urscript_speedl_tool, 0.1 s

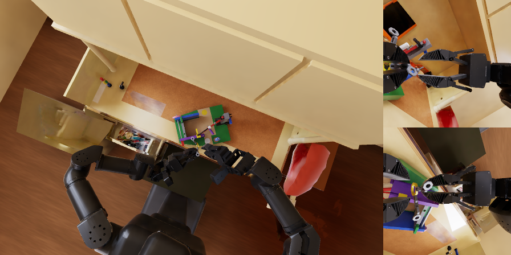R 74 947 -1, -60 76 24, -42 -56 71, 28. L 24 971 -11, 88 -10 47, 45 53 -72, 9. Camera 1126, 0 99 12, 100 0 0

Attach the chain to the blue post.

speedl(in_tool([0.004, -0.002, 0.035, 0.00, 0.00, 0.00]), a=5) # right
rq_move(180) # right
speedl(in_tool([0.000, 0.000, 0.000, 0.00, 0.00, 0.00]), a=5) # left
rq_move(255) # left
